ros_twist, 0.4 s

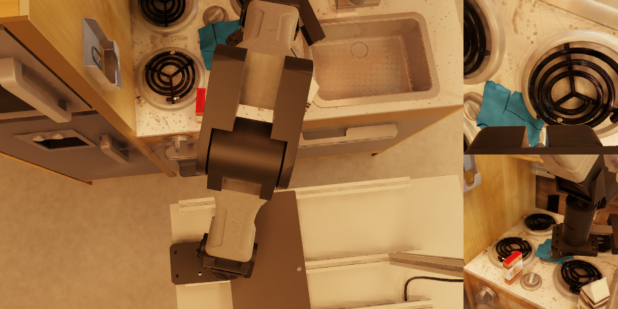R 370 -46 39, 25 8 -97, -89 -37 -26, 0. Camera 40 -12 804, 19 -2 -98, -10 -100 0

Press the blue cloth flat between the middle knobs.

twist: {linear: {x: 0.025, y: -0.003, z: 0.001}, angular: {x: 0.01, y: -0.01, z: -0.14}}
gripper: {position: 0.000}
